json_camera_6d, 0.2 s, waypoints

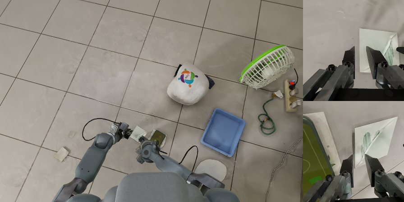R -51 240 1515, -15 -16 98, -77 -60 -21, 20. L -134 194 1514, 43 -9 90, 84 40 -36, 19. Camera 1518, -2 -36 -93
{"right": {"position": [-0.051, 0.240, 1.515], "rotation": [-0.620, 0.784, 0.030, -0.770, -0.601, -0.213], "gripper": 0.020}, "left": {"position": [-0.134, 0.194, 1.514], "rotation": [0.329, -0.911, -0.249, 0.842, 0.403, -0.358], "gripper": 0.019}}

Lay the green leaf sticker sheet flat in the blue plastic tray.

{"right": {"position": [-0.052, 0.244, 1.523], "rotation": [-0.605, 0.795, 0.028, -0.783, -0.589, -0.199], "gripper": 0.000}, "left": {"position": [-0.163, 0.160, 1.479], "rotation": [0.327, -0.910, -0.254, 0.842, 0.403, -0.358], "gripper": 0.020}}
